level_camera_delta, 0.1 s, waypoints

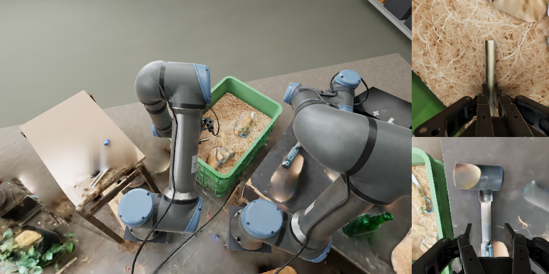R 501 877 568, 0 100 -1, 76 0 -66, 55. L -32 1176 659, 0 100 0, 29 0 -96, 13. Camera 973, 2 86 51, 100 -2 0

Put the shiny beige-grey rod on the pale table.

R441515561501457501501 L502408500500499500487
